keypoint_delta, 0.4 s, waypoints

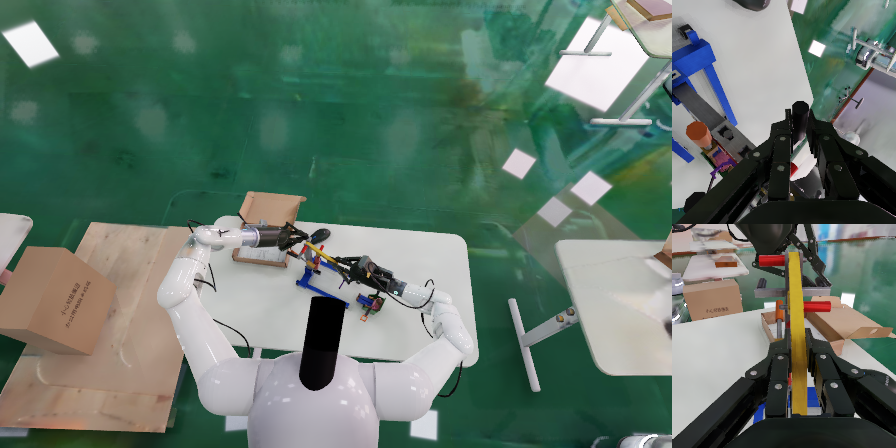R -1 1257 609, -89 10 44, 45 0 89, 12. L -107 1251 711, 69 61 38, 30 -73 62, 13. Camera 1495, 1 85 52, 100 -1 0

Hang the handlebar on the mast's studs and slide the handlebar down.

R500500500504500508496500492 L501507500496510493504491508
